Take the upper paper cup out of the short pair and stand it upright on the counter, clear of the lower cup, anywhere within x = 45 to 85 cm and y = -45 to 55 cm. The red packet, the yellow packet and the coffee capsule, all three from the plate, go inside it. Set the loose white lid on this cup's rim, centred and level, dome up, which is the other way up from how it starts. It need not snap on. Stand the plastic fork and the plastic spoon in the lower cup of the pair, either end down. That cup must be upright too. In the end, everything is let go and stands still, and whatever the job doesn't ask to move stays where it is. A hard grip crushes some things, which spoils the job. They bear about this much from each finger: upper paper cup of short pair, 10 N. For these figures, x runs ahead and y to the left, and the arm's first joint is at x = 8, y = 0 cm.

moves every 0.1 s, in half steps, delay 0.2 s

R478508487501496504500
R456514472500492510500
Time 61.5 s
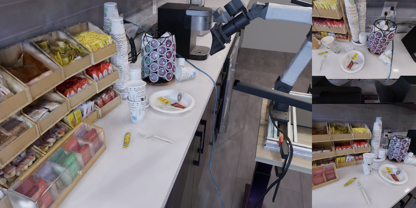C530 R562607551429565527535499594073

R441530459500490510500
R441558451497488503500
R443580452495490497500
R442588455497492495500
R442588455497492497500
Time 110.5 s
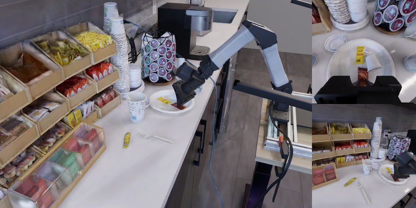C530 R526668533453574548572500570020

R485474506502502510500
R487478505502502508500
R489486505503502505500
R491492504
R491492504
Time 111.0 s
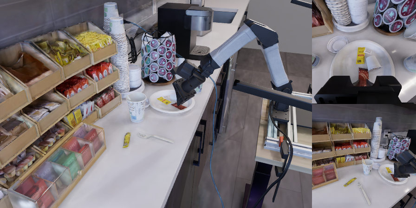C530 R526666533452574547572502570020

R493494506
R493494504
R494494501
R494494501
R494496501
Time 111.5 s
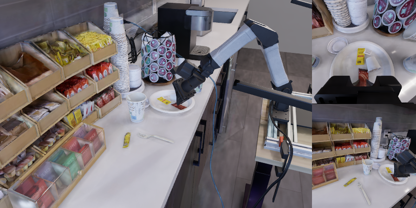C530 R525666534452573549572502569020

R494496499
R496496499
hold
hold
hold
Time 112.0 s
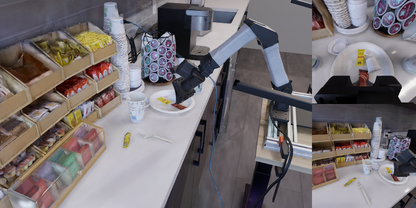C530 R524665534451572549572502569020

R500502498500498500526
R500502500500500500526
R500502500500500500513
hold
hold
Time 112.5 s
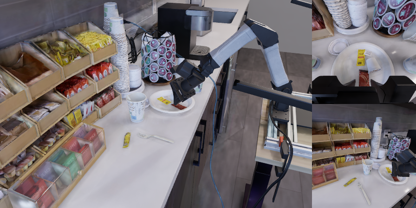C530 R524665534451572549572502569048

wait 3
R502504493
R503506487500498498500
R505514486
R507520486499498496500
R508520490
R510528491500498492500
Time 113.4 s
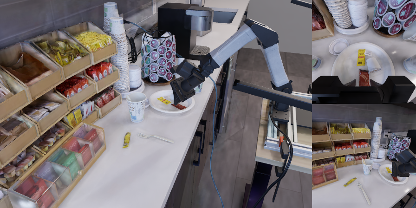C530 R524665533451572549572503569046

R513534493500500492500
R513534493500500490500
R515540492500498490500
R517546494501498487500
R517546494501498487500
R517544494501498487500
R515538492500498490500
R515534492500498490495
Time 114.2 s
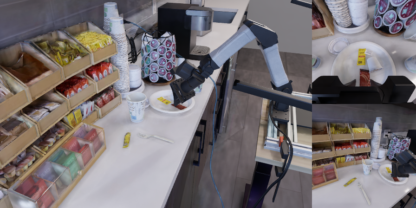C530 R524666533451572549572502569046

R515534494500498490495
R513534493500498490495
R513530493500498492500
R511520493
R509518496
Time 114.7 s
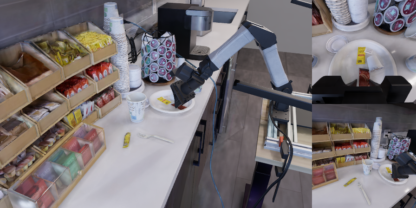C530 R525668533453573549572500569039

R509518496
R509518496
R509518496
R509516496
R509516496
R510514498
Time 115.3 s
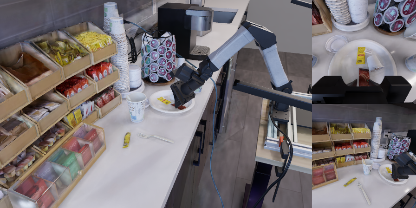C530 R525668533453573550572500569038

R510514498499500496495
R509514496499500496495
R509514496
R509514494
R509514496
R509514496
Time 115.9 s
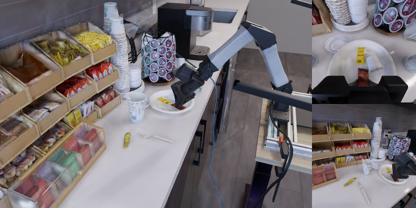C530 R525669533453572551572499569032

R509514496
R509514496
R509514496
R509514496
R509514496
R509514496
R507512496
R509512496
R507512494
R509514496
R509512496
R509512496
R509512496
R509514496
R509514496
R509514496
R509514496
R509514496
R509512496497498497496
R509514496
R509512496
R509514496
R509514496497500495500
R509514496497500495500
R509512496
R509512496
R507512496
R507512496
R507512496
R507512496
R507512494
R507512494
R507512496
R507512496
R507512496
R507512496
R507512494
R505502495496498499500
R503490495496498501500
R500476492495498505500
R497462488496500509500
R493442481495498514500
R491424473494498518500
R490426478494500518500
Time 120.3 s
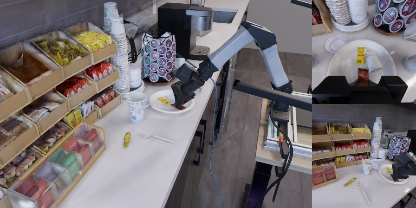C530 R525668533453572551572499569029

R487428489496502517500
R484428502500504518500
R483428508500504518500
R483428508500504518500
R483428508500504518500
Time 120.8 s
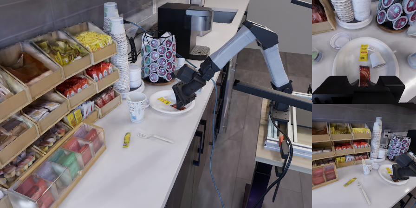C530 R526668529452574547571501571026

R485434508502504516500
R488448509503504514500
R492470508502504508500
R496486509
R496492507
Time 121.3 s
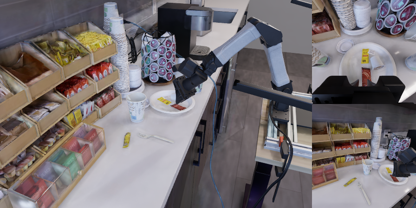C530 R524661528447571546571507571026

R495492505
R495492503
R495494503
R494494501
R494494499
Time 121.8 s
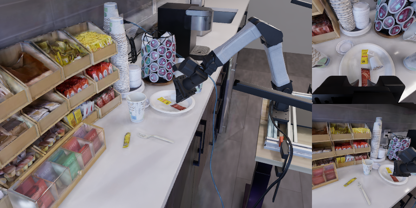C530 R524660529447570548571506570026

R494494499
R494494499
R496496499
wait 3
R499506506501496498509
R499512513503494495509
R498524517502490491515
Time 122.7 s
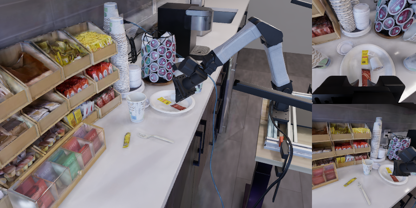C530 R524659529447570548571507570029

R499534521503486489510
R502542516501488487506
R506550507501490485500
R510560500498492484500
R510564500498494484500
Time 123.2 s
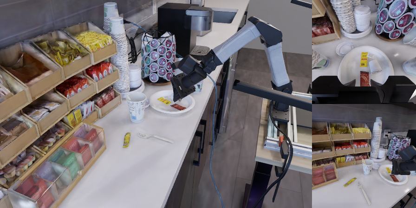C530 R523659532446570548569504572047

R510556500499496486500
R510552500499496488500
R510550500499496488500
R510552500497496488500
R514554499497496488500
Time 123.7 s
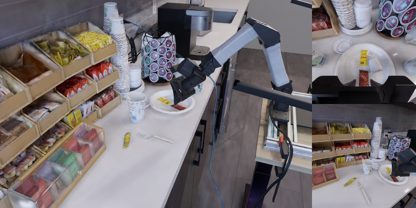C530 R524663532448571547568502573047

R516556496498496490500
R517556496498496490500
R524558496499496486500
R528562497498496484500
R528562497498496484495
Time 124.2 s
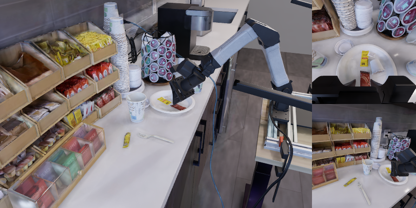C530 R522663532446570547568503573047

R528562497498496484495
R530562497498496484500
R528554497498496484500
R518532498500496490500
R506512499
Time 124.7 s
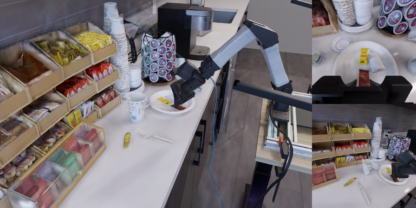C530 R525668531449573546568501574040

R506512501499498496495
R506512499499500496495
R506512501499500496495
R506512501
R506512501
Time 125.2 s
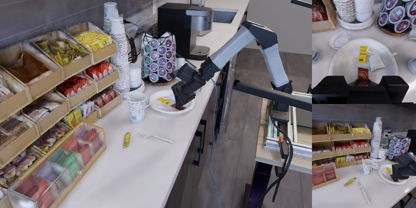C530 R525669532450573546567499574033

R506510501
R506510501
R506510501
R506510501
R506510501
R506510501
R506510501
R506510501
R506510501
R506510501
R506510501
R506510501
R506510501
R506510501
R506510501
R506510501
R506510501
R506510501
R506510501
R506510501
R506510501
R506510501
R506510501
R506510501
R506510501
R506510501
R506510501
R506510501
R506510501
R504506499
R502504500
R500494500500500500500
R496484499499500504500
R494474499499500506500
R491464498500500508500
R489452498499500513500
R485442499499500515500
R485442499499500515500
R485442499499500515500
R485444499499500515500
R485444499499500515500
R484446500499500515500
R484450502501502514500
R488464503502502510500
R493482504
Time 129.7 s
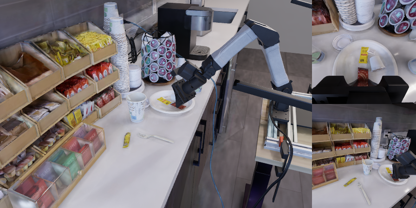C530 R525665531447572544566503575033

R495494503
R495496503
R495496503
R495496503
R494496501
R494496499
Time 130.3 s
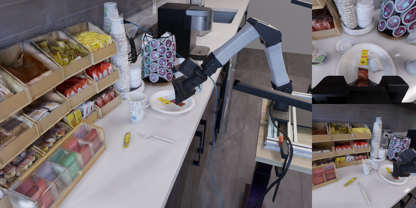C530 R524663531445571545566504575033

R494496499
R493496498
R493496498
R496498499
hold
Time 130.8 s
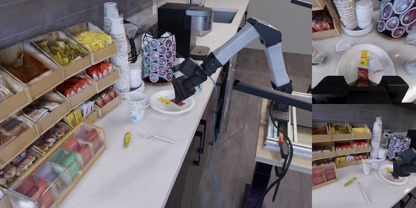C530 R524662531445570546567504574033

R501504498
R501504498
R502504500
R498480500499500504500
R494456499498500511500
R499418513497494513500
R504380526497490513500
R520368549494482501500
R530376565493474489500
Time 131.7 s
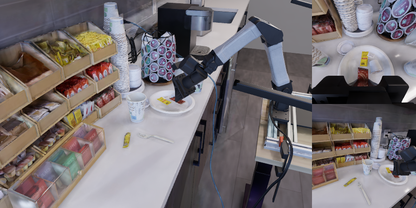C530 R524657532444570545566505575033

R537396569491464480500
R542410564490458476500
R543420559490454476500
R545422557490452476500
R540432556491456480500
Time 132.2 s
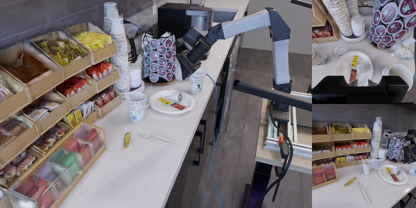C530 R534636548452580535558499581033

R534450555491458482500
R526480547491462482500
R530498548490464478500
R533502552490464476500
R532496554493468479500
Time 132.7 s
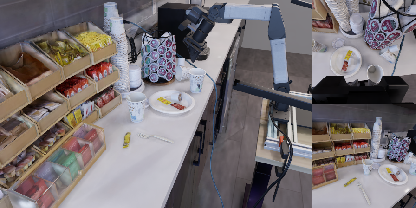C530 R544621561459588523541496591033

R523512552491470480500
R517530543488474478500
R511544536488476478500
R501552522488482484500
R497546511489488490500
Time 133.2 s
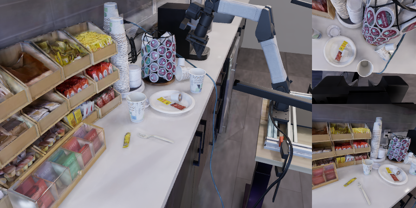C530 R552620572472595513527495596033

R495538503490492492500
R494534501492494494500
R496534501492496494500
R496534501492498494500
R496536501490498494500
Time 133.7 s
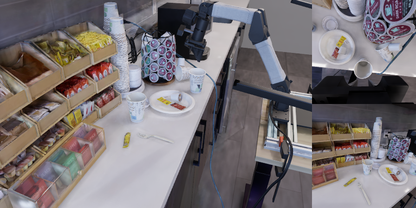C530 R552626574478597509522496598033

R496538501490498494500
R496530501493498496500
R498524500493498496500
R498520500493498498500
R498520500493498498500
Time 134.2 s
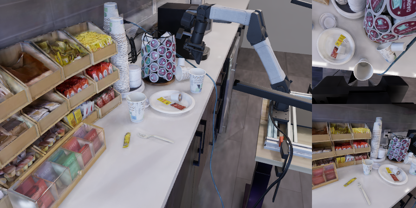C530 R552629574481598507522497598033

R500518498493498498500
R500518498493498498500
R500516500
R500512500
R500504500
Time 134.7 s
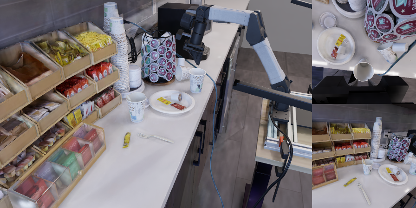C530 R551631574481598505521499598033

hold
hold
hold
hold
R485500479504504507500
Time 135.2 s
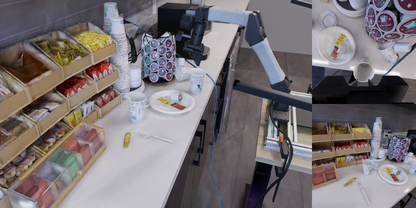C530 R551632574482598504521500598033

R469498456505510513500
R461498433506516517500
R459484409509520520500
R459472407512524526500
R465480416513530528507
R471498425511534526507
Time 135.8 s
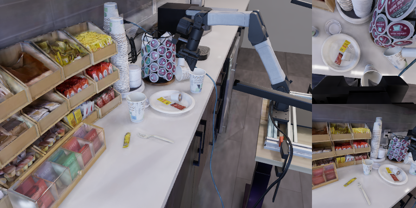C530 R542635566473596507525500597033

R479510433510534522500
R482528436509534520500
R481534441510534522500
R484536444510532522500
R489538447510532522508
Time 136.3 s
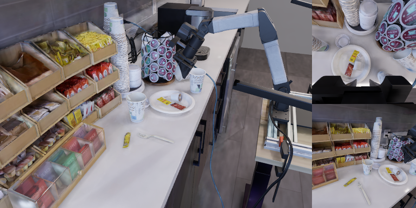C530 R532639551457588518538500592040

R488540449512532524508
R491540455512532522505
R500526467508526517500
R503522477508524515500
R502522481508522515500
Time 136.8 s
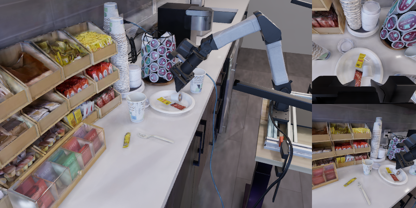C530 R525651540448580529551501586048

R503526479507520513500
R507530478506516509500
R508530482505514505500
R511532485505514503500
R511534487504512501500
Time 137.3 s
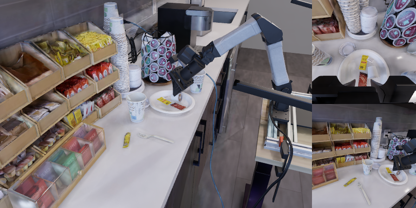C530 R522654536443573537558504581048

R513536486504510501500
R513536486504510501500
R515536484504510501500
R515532486502508500500
R518526489501506498500
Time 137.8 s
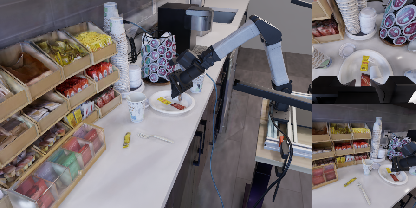C530 R520656535442570541562505579048

R517520494501504498500
R517518496
R517518496
R517518496
R515514494
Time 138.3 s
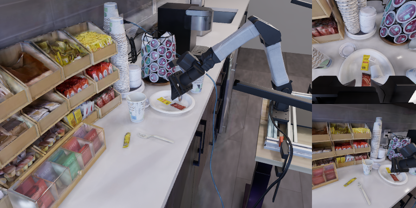C530 R520658534442570542563505578048

R507506494
hold
hold
hold
hold
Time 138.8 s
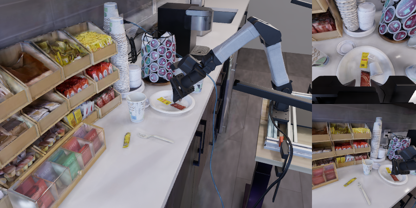C530 R522660533444571543564504577048

R502502500500502498500
R502508500
R504516499501504496500
R508526498500504492500
R508534498502504489500
R508536500502502489500
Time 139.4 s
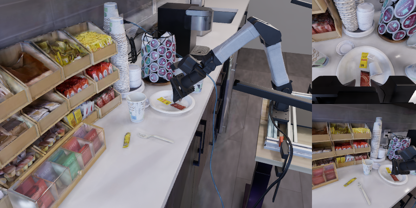C530 R523661533444570544565504576048

R506530501500502490500
R506524501500500492500
R504518501
R502518501
R504520501
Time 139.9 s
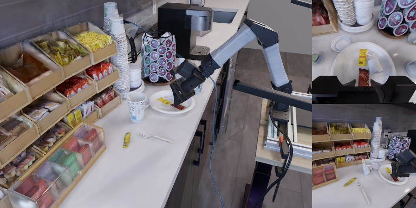C530 R524666533448573545566500575048

R506522501501500494500
R510526500501500494500
R510526498
R510526498
R508520498
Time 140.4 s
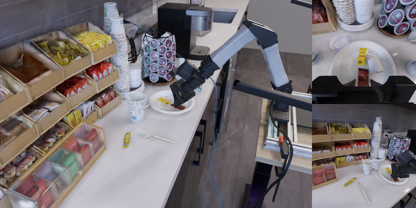C530 R525668533449573545566500575048

R506516499
R506514499499500496495
R506514499499500496495
R506514499
R506514499
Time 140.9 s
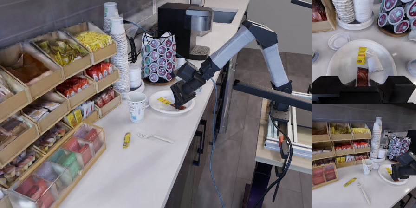C530 R525669533449573546566499575043

R506514499
R504514499
R504514499
R504514499499498496495
R504512499499498496495
R506512499499498496495
R505512497
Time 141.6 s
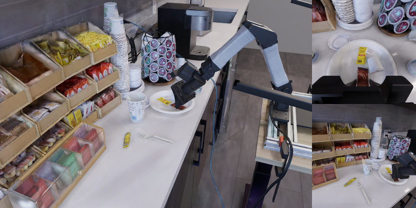C530 R525669533449573546566499575038

R505512497
R505512497
R505512497
R506512499
R506512499
R506510499
R506512499
R504510499499500496495
R506510499499500496495
R504510499499500496495
R506512499
R506512499
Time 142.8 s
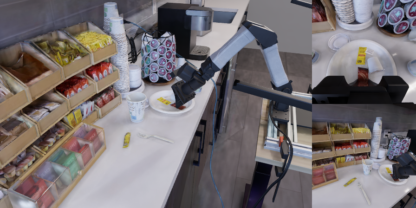C530 R525669533449573546566499575032

R506512499
R506512499499500496495
R506512499499500496508
R506512501
R506512501
R506512499
R506512499
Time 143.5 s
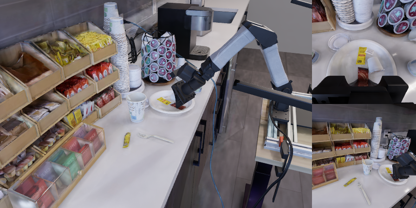C530 R525669533449573546566499575031

R506510499
R506510501
R506510501
R506510499
R506510501
R506510499
R506510499
R506510501
R506510501
R506512499
R506510499
R506510501
R504506499
R502502500500500498500
R498490500500500502500
R494478499499500504500
R491464498500500508500
R486450495499500513500
R480420493498500519500
R473390490498500527500
R470346495498498533500
R468350497498498533500
R465324507497498540500
R469354508500498533500
R492356533498490517500
R513350563497480503500
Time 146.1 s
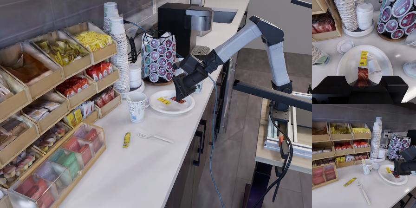C530 R524658532444570543565505576031

R501358562498484511500
R473364540502488524500
R483372533502484518500
R506378540499478506500
R509372555501478506500
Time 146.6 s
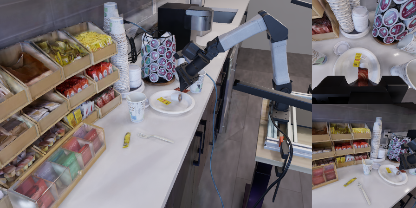C530 R530650540448577537561503579031

R509360572502478508500
R494368551506480515500
R498370550506478515500
R506376548505478511500
R516374564503476505500
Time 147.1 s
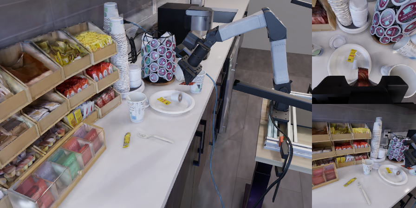C530 R537645548456586527552499586031

R519374576505474503500
R516388572507474502500
R517406570506472499500
R525416570507470494500
R523416569507472496500
